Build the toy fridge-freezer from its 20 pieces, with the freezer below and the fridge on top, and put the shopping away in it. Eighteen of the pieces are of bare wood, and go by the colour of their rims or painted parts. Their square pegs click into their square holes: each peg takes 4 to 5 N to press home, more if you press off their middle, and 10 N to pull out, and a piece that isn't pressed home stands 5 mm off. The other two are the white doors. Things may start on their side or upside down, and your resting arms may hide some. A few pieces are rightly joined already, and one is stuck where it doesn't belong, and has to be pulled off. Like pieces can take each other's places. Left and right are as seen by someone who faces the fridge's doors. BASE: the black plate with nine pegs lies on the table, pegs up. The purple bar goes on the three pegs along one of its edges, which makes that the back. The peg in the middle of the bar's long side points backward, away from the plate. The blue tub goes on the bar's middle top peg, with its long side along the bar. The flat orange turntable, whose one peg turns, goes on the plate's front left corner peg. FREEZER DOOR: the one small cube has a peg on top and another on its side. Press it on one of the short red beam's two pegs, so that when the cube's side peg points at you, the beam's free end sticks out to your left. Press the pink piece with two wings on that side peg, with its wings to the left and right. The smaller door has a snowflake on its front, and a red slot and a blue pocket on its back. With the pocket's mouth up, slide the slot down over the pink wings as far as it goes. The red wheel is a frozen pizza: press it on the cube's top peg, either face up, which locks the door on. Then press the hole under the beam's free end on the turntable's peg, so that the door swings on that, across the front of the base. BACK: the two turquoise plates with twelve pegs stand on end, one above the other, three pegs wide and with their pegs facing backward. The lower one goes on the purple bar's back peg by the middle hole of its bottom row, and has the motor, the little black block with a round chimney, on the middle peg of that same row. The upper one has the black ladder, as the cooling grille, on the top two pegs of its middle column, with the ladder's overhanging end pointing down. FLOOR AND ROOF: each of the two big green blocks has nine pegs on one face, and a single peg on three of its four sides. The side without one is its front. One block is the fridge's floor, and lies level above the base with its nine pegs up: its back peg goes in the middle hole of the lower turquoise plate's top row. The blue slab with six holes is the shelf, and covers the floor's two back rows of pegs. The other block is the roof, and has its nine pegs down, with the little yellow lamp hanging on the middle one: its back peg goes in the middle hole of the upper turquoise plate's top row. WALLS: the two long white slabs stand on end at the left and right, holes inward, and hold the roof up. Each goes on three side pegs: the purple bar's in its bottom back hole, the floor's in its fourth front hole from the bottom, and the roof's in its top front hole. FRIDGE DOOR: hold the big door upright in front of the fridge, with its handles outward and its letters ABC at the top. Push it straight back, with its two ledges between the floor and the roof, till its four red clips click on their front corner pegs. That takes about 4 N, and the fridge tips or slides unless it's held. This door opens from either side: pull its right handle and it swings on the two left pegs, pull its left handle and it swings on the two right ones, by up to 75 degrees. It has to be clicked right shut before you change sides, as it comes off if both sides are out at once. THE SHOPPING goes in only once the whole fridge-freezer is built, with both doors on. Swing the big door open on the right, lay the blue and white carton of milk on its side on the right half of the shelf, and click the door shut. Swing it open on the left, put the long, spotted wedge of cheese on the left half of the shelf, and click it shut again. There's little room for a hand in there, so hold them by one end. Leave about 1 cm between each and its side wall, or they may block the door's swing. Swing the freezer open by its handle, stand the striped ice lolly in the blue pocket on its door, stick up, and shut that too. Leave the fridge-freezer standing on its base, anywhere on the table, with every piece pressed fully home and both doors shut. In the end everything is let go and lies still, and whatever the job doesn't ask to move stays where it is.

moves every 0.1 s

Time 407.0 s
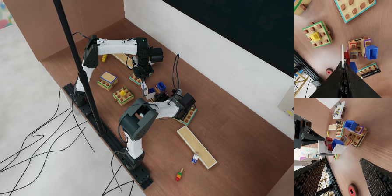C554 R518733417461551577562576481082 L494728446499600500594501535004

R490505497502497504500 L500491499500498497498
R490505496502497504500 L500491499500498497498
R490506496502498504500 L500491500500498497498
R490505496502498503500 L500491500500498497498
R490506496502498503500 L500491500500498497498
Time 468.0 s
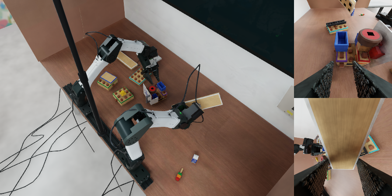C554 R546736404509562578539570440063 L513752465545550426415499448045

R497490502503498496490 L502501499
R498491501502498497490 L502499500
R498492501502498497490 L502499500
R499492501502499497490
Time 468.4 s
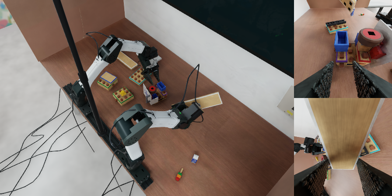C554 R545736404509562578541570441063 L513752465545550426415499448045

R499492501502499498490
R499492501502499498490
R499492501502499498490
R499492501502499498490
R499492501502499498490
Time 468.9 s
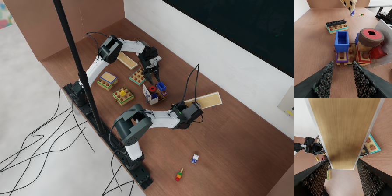C554 R545735404509561579541570441063 L513753465545550426415499448045

R500493501
R500495500
R501497500
R501498500
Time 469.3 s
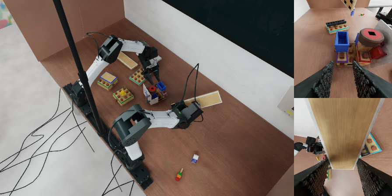C554 R545734404509560579542570442063 L513752465545550426415499448045

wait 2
R499498504503495494490
R497498508506489489490
R494500510508485487490
R491504511508482487490
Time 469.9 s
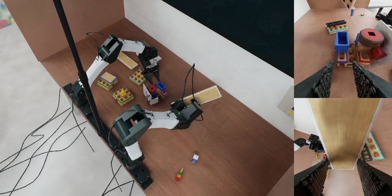C554 R545732407508553584556568452063 L513752465545550426415499448045

R490508512507481487490
R489511512507481487490
R488512512508480487490
R488511512508480487490
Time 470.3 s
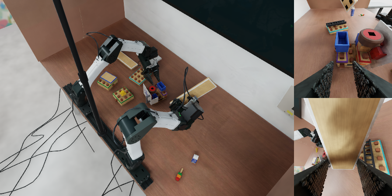C554 R544732411500544590574560470063 L513752465545550426415499448045

R489510511507483489490
R491508509506485491490
R494507508505487492490
R496506508505489492490
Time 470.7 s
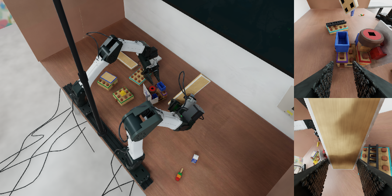C554 R542734413491539592583553485063 L513752465545550426415499448045

R497505511507486489490
R496506513508484487490
R495508515509482486490
R497505517511481483490
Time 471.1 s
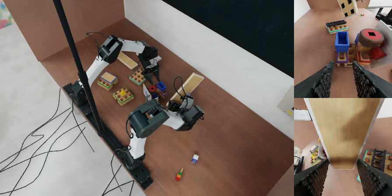C554 R539737416482535592590544501063 L513752465545550426415499448045

R498504517512480482490
R497505517512480482490
R496507516512480482490
R495510515512480483490
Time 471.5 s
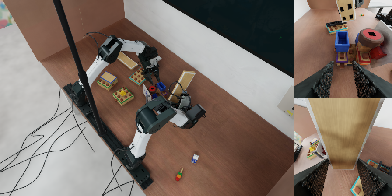C554 R538740421469530590593528523063 L513752465545550426415499448045

R496512515512480483490
R496514515513480482490
R496515516514481482490
R496515515514483483490
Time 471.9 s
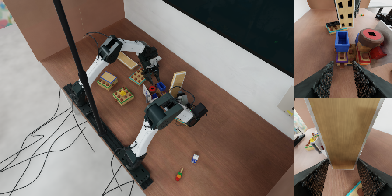C554 R536744424457528586590514540063 L513752465545550426415499448045

R496515513512486486490
R499509509509491490490
R498507509506494495490 L500498500
R497505509503497499490 L500498500
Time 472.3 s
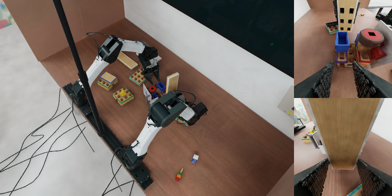C554 R534747427452527583586496551063 L513752465545550426415499448045

R495507509501498502490 L500497501
R493508508500498504490 L500496500
R492512505498499507490 L500496500500500499500
R491514504497499508490 L499496500
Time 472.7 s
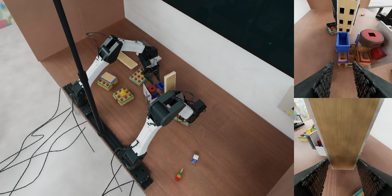C554 R534747431451526583584489553063 L513752465545550426415500448045

R490516502495500510490 L499496500
R490515499495500510490 L499496500
R492514498495500510490 L499496500
R494513497495500509490 L499496500
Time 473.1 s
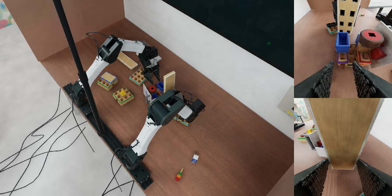C554 R533747431450526583584491553063 L513752465545550426415500448045

R495512498496500508490 L499496500
R495512498496500508490 L499496500
R495512498496500508490 L499497500
R495512498496500508490 L499497500
R495512498496500508490 L499497500
R495512498496500508490 L499497500
R495512498496500508490 L499497500
R495509498497500506490 L499497500
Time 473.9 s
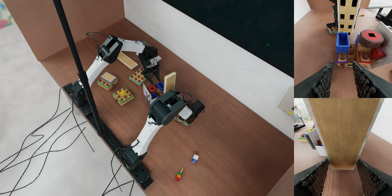C554 R532750431450526583585495553063 L513752465545549426415500448045

R496504499498500504490 L499497500
R497501499 L499497500
R498501499 L499497500
R498501499 L499497500
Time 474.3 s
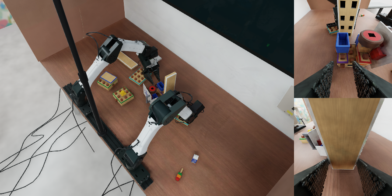C554 R532750431449526582585497553063 L513752465545549426415500448045

R498501499 L499498500
R498501499 L499498500
R498501499 L499498500
R498501499 L499498500
R498501499 L499498500
R498501499 L499498500
R498501499 L499498500
R498501499 L500497500
L500497501
L500497501
L500497501
L500497501
L500497501
L500497501
L500497500
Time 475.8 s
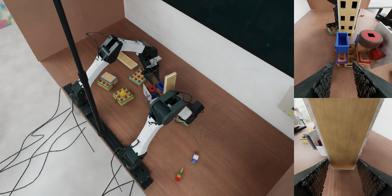C554 R531751431449525582585498553063 L513752464545549426415499448045

L501497500
hold
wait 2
L501503498
L502506496
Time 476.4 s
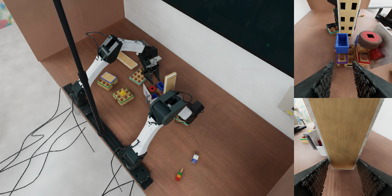C554 R531751431449525582585498553063 L513751464545549426415500448045

L502508493499500501500
L504508491
L507508487
L509507484
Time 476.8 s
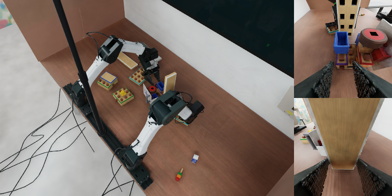C554 R531751431449525582585498553063 L514754462545549426415501448045

L509506484
L506502489
L506501491
L506502493
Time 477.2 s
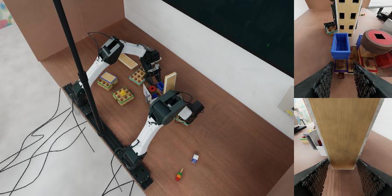C554 R531751431449525582585498553063 L516755459545549425414500448045

L505503492
L505503491
L505503492
L506503494500500500500
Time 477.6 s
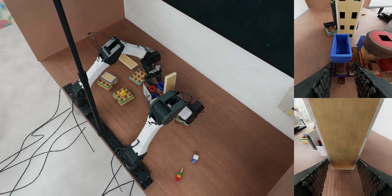C554 R531751431449525582585498553063 L517756458545549426415500448045

L506503495
L505503496
L503503497
L503503498
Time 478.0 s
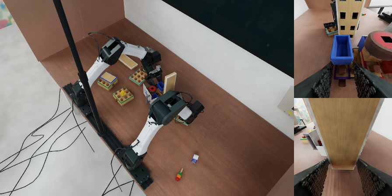C554 R531751431449525582585498553063 L518756457545549426415500448045

L503503498
L503503498
L503503498
L503503498
L503503498
L502503498
L501503500
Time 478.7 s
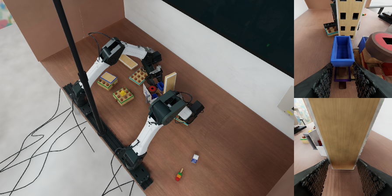C554 R531751431449525582585498553063 L519756457545549426415500448045

L501503500
L501503500
L501503500
L501503500
L501503500
L500503500
L500503500
L500503500
L500503500
L500503500
L500503500
L500503500
L500502500
L500503500
L500503500
L500502500
L500502500
L500503500
L500503500
L500502500
L499502502500499500460
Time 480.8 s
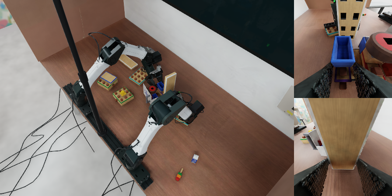C554 R531751431449525582585498553063 L519756457545549426415500448038

L499503504500499500460
L498503503500499501470
L498503503500499501470
L498503503500499501470
L498503503
L498503503
L498503503
L498503503
L498503503
L498503503
L498503502
L498503502
L498502501
L498502501
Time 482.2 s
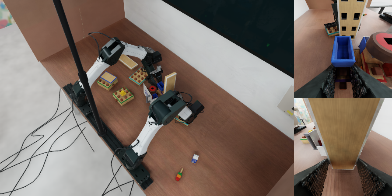C554 R531751431449525582585498553063 L519756457546549426415500448032

L498503501
L498503501
L498502501
L498502500
L498503501
L498503501
L498502501
L498502500
L498502501
L498503501
L498502501
L498502501
L496509501501500503490
L494514501502500504490
L493518501502500505490
L492521501503500506490
L491523501503500507490
L490526501504500508490
L489529502504500509490
L488531502505500510490
L487533502505500510490
L487532502504500510490
L487532503504500510490
L487532502504500510490
L488532502504500510490
L488532502504500510490
L488532502504500510490
L488532502504500510490
L488532502504500510490
R501499506501499500490 L488532502504500510490
R501498511502498499490 L488532502504500510490
R502497514502497498490 L487532502504500510490
R503496513502498498490 L487532502504500510490
R503495511503499498490 L488532502504500510490
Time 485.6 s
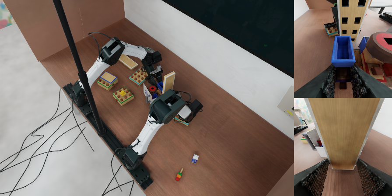C554 R529752433447525581583499555063 L519756457546549426415500448032

R501498508 L488532502504500510490
R501498506 L488532502504500510490
R499500505 L487532502504500510490
R498501505 L488532502504500510490
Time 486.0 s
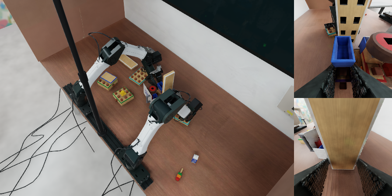C554 R530751435447524581583496555063 L519756457546549426415500448032

R497501505 L488532502504500510490
R497502504 L488532502504500510490
R499502502 L488531502504500510490
R500503501 L487532502504500510490
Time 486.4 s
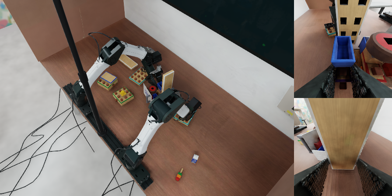C554 R529751436446524581583497556063 L519756457546549426415500448032

R501502501 L488532502504500510490
R501502501 L488532502504500510490
L488532502504500510490
L487532502504500510490
L488532502504500510490
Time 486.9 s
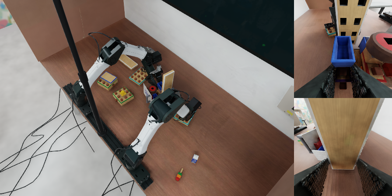C554 R529751436446524581583498556063 L519756457546549426415500448032

L487532502504500510490
L488532502504500510490
R499502501 L488532502504500510490
R498502501 L488532502504500510490
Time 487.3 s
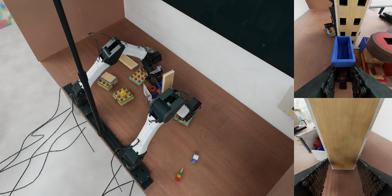C554 R529751436447523581583497556063 L519756457546549426415500448032

R498502501 L488532502504500510490
R499502501 L487532502504500510490
R500502501 L488532502504500510490
R500502501 L488532502504500510490
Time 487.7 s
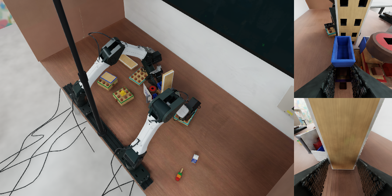C554 R528752437446523581583497556063 L519756457546549426415500448032

R499503501 L488532502504500510490
R499503501 L488532502504500510490
R499503501 L488532502504500510490
R498502501 L488532502504500510490
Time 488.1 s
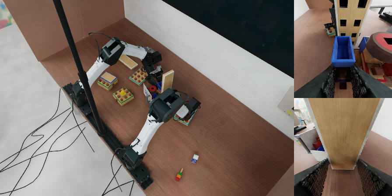C554 R528752437447523581583497555063 L519756457546549426415500448031

R498501502500499500490 L488531502504500510490
R498500502 L487532502504500510490
R498500502 L487532502504500510490
R498499502 L488532502504500510490
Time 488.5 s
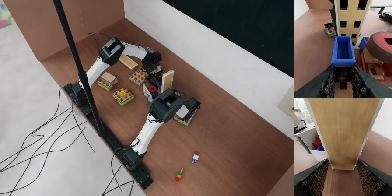C554 R528752437447524581583498555063 L519756457546549426415500448031

R498500502500500500490 L488532502504500510490
R498500502 L487532502504500510490
R497499502 L487532502504500510490
R498498502500499500490 L488532502504500510490
